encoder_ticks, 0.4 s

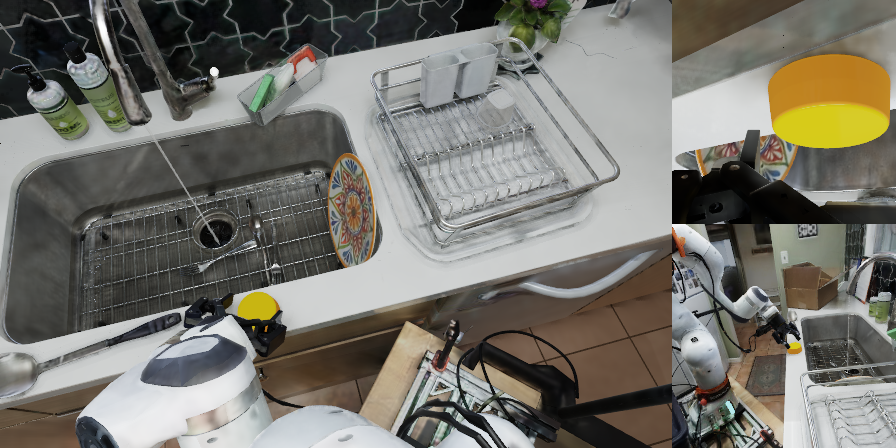R joints -10 -21 14 -159 -54 130 121, 377 -116 35, 10 -67 -73, 98 18 -3, 88. Camera 136 -2 748, 25 -40 -88, -86 -51 -2
1929,1814,2204,234,1433,3528,3425,88

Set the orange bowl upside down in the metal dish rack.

1961,1771,2041,221,1674,3631,3138,88
